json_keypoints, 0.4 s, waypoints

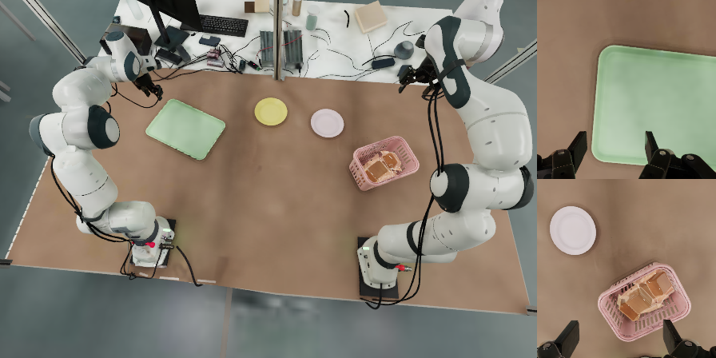R 546 -510 460, -10 6 -99, -6 -100 -5, 88. L 641 614 189, 0 -3 -100, -28 -96 3, 64. Camera -146 -16 1266, 35 2 -94, 8 -100 1
{"right": {"points": [558.5, -517.3, 579.0, 549.4, -456.7, 462.6, 542.5, -564.2, 457.1]}, "left": {"points": [641.1, 618.0, 308.7, 629.7, 574.1, 189.9, 652.9, 654.8, 187.6]}}

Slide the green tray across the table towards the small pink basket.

{"left": {"points": [653.5, 665.7, 190.4, 640.3, 634.3, 70.4, 666.1, 697.3, 70.4]}}
